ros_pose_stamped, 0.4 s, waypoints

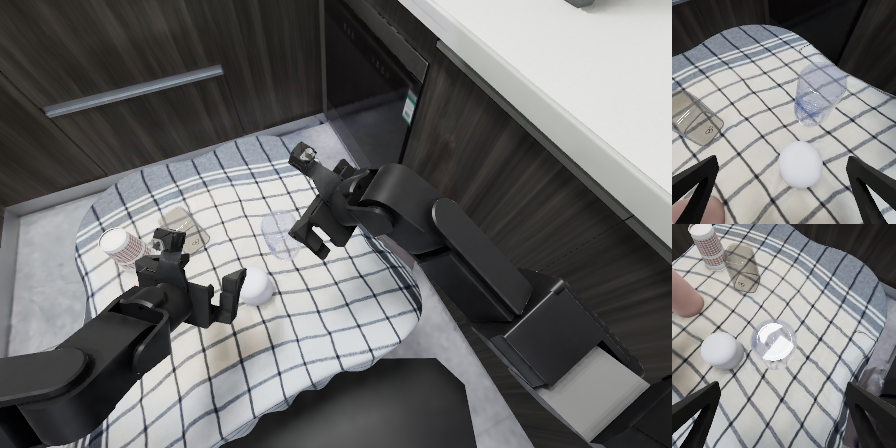R 480 61 205, 36 60 -72, 87 -49 2, 98. L 398 219 166, 76 -21 -61, -26 -97 1, 99. Base. Camera 218 26 615, 50 -1 -87, -1 -100 0
right_pose: {position: {x: 0.4796, y: 0.0614, z: 0.2048}, orientation: {x: -0.799, y: -0.469, z: -0.330, w: 0.182}}
right_gripper: {position: 0.0982}
left_pose: {position: {x: 0.3977, y: 0.2193, z: 0.1663}, orientation: {x: 0.889, y: -0.115, z: 0.438, w: 0.064}}
left_gripper: {position: 0.0987}
base: {forward: 0.0000, left: 0.0000, turn_left: 0.000}

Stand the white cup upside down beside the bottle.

finished: true
